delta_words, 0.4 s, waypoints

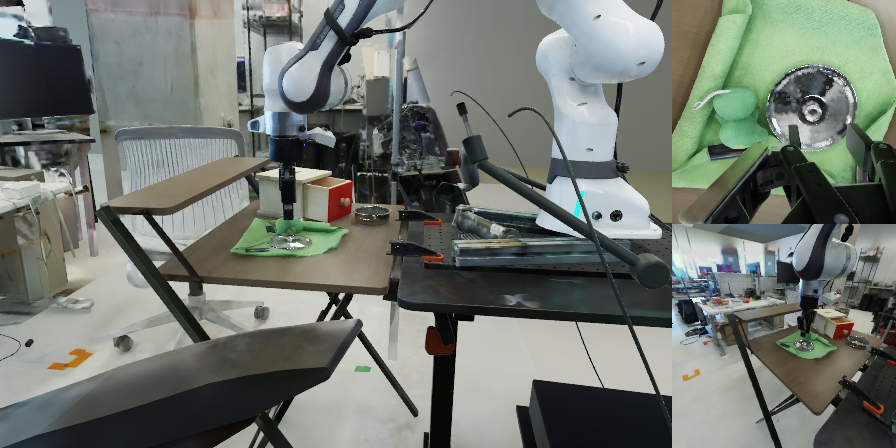R -103 281 1099, 1 100 1, 9 0 -100, 43. Camera 355, 0 27 96, 100 0 0

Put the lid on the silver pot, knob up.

R right 1 down 28 away 1 ccw 1 tipleft 1 open 1
